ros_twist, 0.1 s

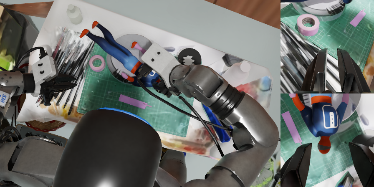R 257 -17 104, 15 35 -93, 92 -38 0, 49. L 184 204 53, 38 -75 -53, -79 -56 23, 13. Camera 66 -20 942, 16 5 -99, 31 -95 0

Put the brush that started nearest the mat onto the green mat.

right_twist: {linear: {x: -0.018, y: -0.052, z: 0.001}, angular: {x: -0.05, y: 0.04, z: 0.03}}
right_gripper: {position: 0.050}
left_twist: {linear: {x: -0.047, y: -0.013, z: -0.020}, angular: {x: 0.11, y: 0.14, z: 0.70}}
left_gripper: {position: 0.013}
